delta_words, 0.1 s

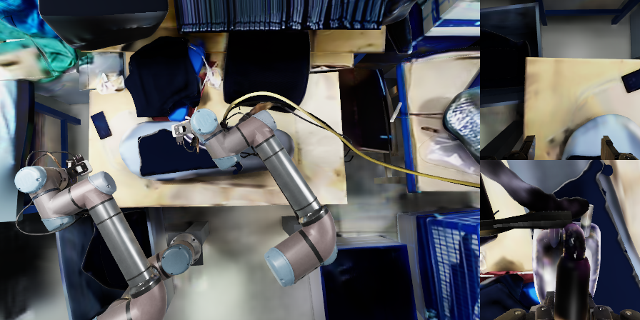R -156 1207 204, -18 98 8, -35 1 -94, 31. L -586 1191 13, 0 100 1, -2 -1 100, 70. Camera 1543, 0 100 7, 100 0 0

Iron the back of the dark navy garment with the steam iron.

R right 110 up 2 away 26 cw 2 tipright 1 close 31 L right 0 tipaway 0 open 1
